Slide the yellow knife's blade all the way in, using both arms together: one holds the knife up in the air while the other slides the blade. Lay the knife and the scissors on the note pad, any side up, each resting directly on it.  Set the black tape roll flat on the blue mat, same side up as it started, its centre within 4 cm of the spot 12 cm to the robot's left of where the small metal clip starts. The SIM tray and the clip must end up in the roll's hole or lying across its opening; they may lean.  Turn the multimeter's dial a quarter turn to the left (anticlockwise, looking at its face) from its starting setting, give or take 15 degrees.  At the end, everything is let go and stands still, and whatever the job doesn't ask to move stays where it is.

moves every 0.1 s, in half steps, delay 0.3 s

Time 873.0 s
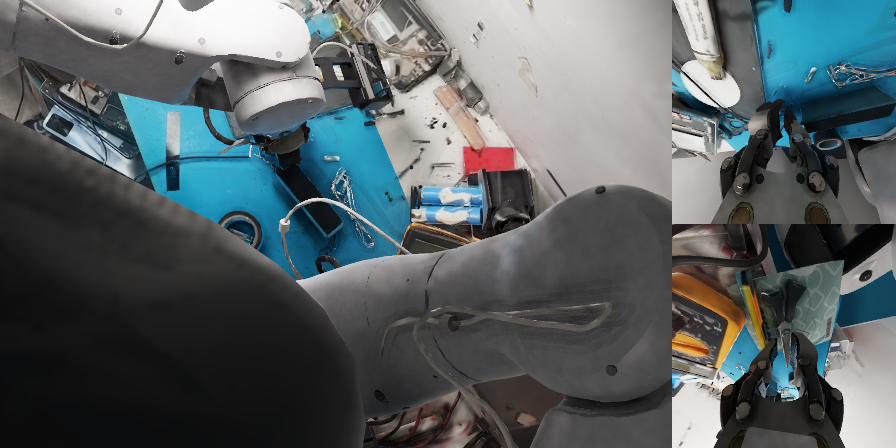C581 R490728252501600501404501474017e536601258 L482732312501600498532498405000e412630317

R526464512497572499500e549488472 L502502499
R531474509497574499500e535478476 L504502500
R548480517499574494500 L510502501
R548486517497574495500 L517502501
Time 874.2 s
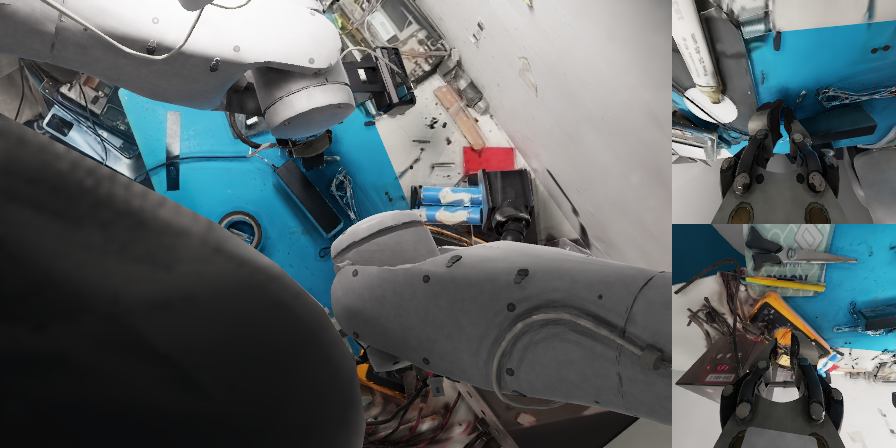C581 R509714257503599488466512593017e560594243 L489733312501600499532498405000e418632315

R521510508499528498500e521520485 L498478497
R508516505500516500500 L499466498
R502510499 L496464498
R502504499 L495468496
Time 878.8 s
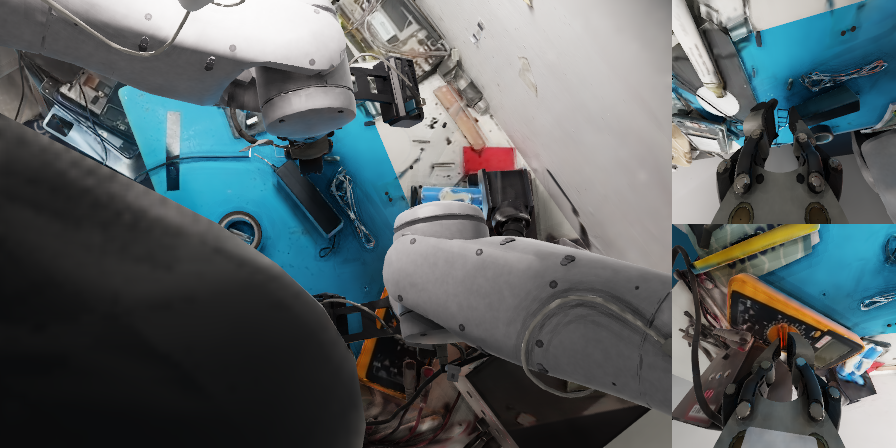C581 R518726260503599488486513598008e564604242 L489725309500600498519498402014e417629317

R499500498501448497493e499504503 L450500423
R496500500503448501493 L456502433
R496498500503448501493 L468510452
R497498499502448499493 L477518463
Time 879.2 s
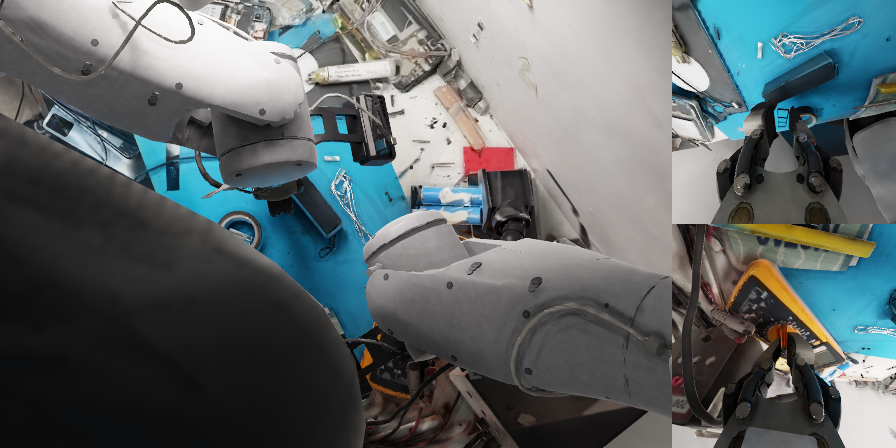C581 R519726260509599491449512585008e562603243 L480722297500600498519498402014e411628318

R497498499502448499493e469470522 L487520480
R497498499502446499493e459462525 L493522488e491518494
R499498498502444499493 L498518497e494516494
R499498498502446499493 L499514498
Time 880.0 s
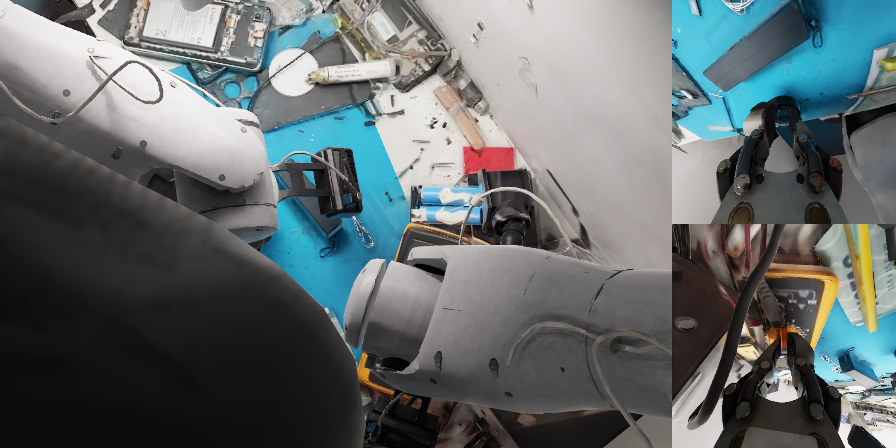C581 R520726260513599503404511526008e554595248 L474728287500600498519498402014e407632316

R500498500500490500493
hold
hold
hold
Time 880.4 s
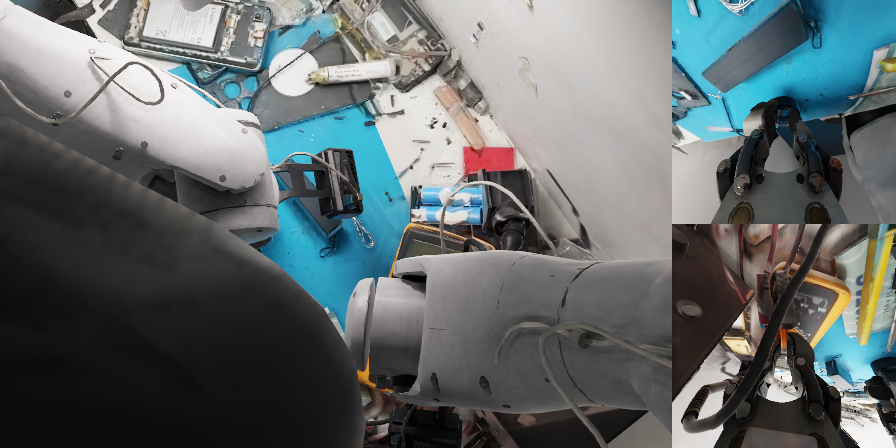C581 R520726260512599506401512507008e549592250 L474728287500600498519498402014e407632316

hold
R500500500500498500514 L501498502501500497514
R500500500500498500510 L500498500501500497507
R498500501500500500507
hold
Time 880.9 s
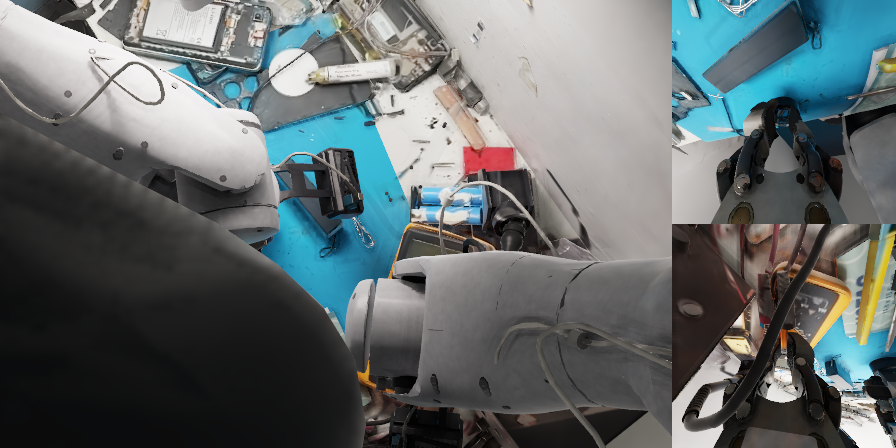C581 R520726260513599506401512507008e548592250 L474728287501600498519498402015e407632316

hold
hold
hold
hold
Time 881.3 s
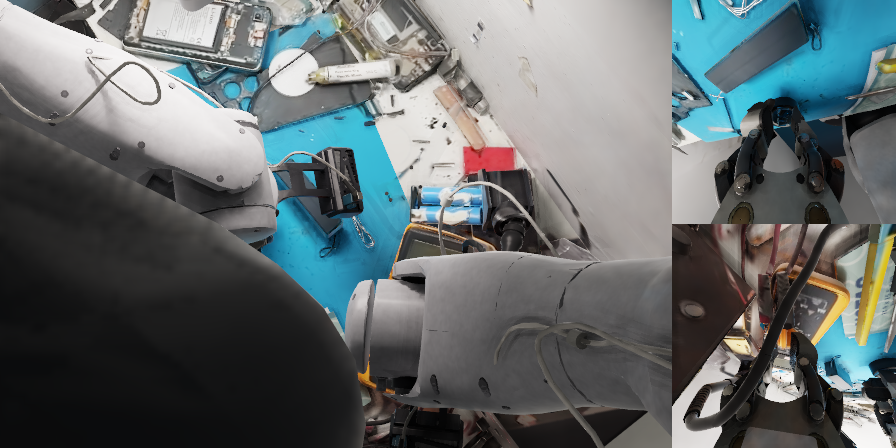C581 R520726260512599506401512507016e548591250 L474728287501600498519498402021e407632316

hold
R500490500 L500492500
R500480500 L500482500
R497458499 L498460504
R493444500 L497444507
R469440500 L484436517
R451444500 L471434525
R442452498 L462446530
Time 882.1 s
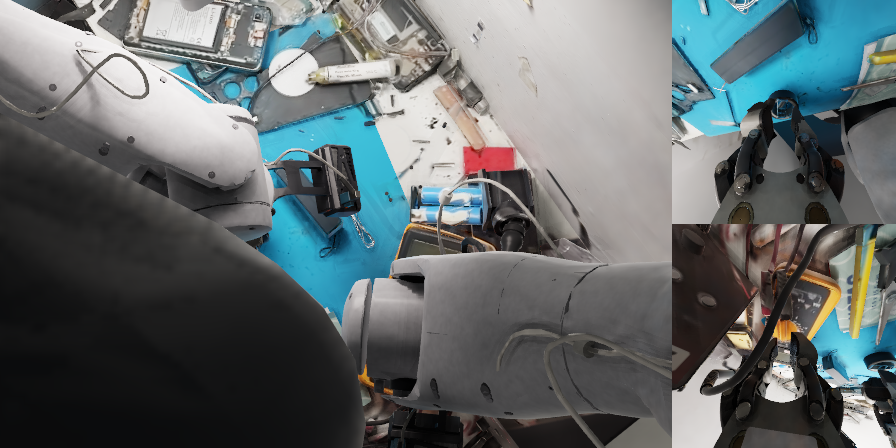C581 R519720259513599506401512506016e548587249 L473723287501600498519498402021e405629317

R442460498e461468505 L462456530
R457472498e456470506 L470472523
R472482501 L480482517
R488490500 L491490508e495480503
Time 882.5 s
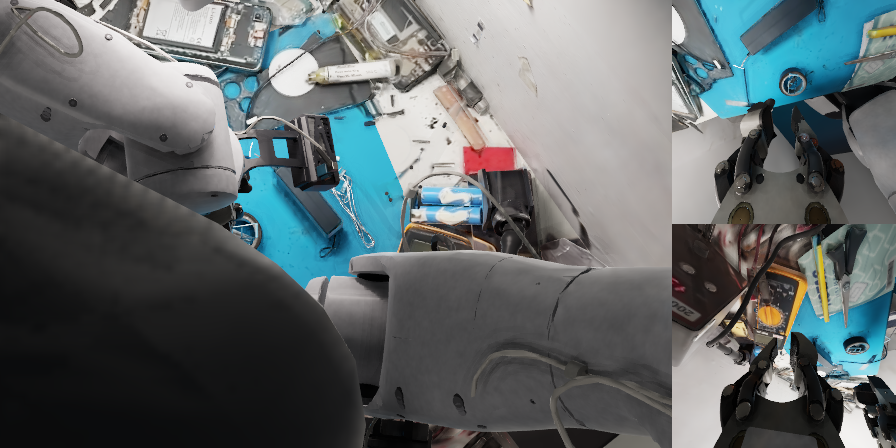C581 R510710258513599505401512508016e546581247 L467711291501600498518498402021e397622318

R498496501e490492499 L498494504e505484504
hold
hold
hold
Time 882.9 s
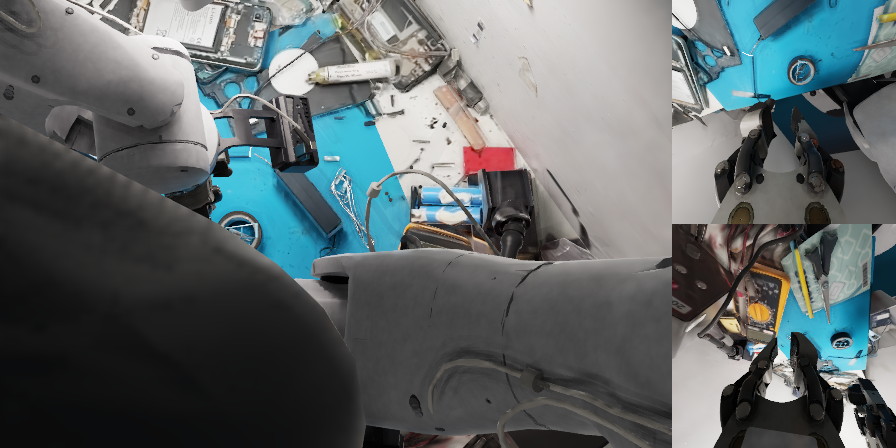C581 R504707258512599506401512507016e540578248 L464708294502600498519498402021e392618318

hold
hold
hold
hold
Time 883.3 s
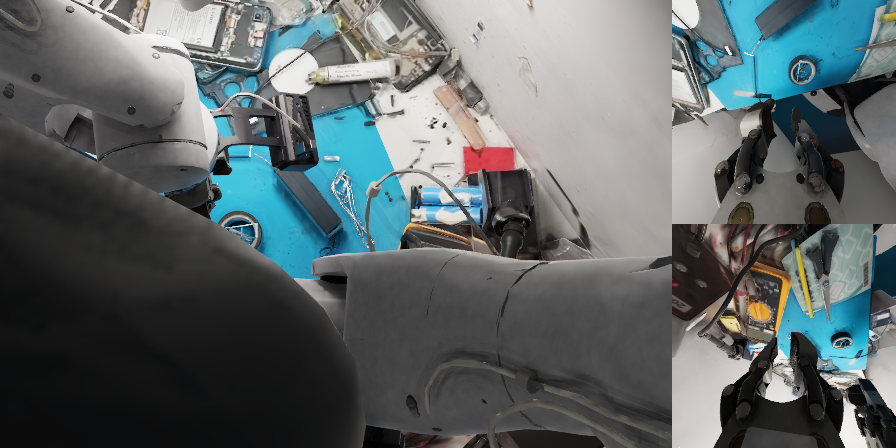C581 R505707258512599506401512506016e540577248 L464708294502600498519498402021e392618318

hold
hold
hold
hold
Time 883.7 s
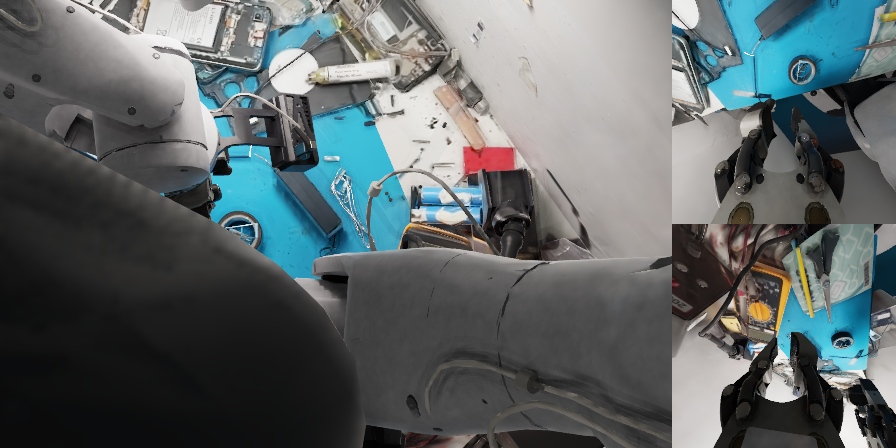C581 R505707258513599506401512507016e540577248 L464708294502600498519498402021e392618318

hold
hold
hold
hold
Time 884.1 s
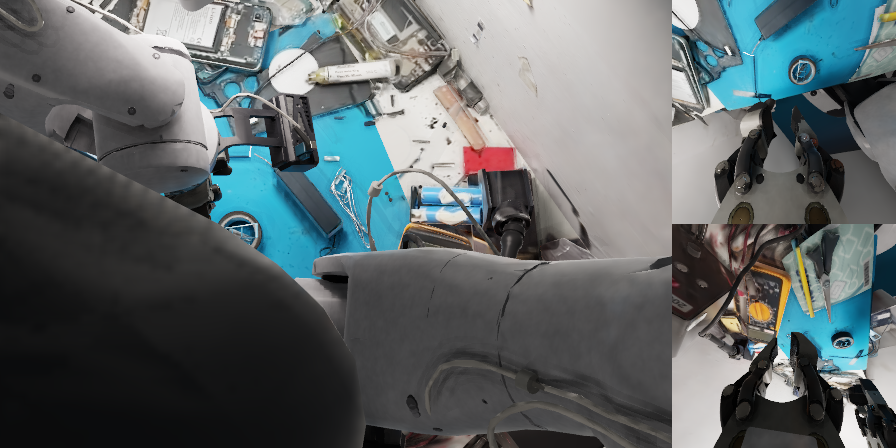C581 R505707258513599506401512507016e540577248 L464708294501600498519498402021e392618318

done
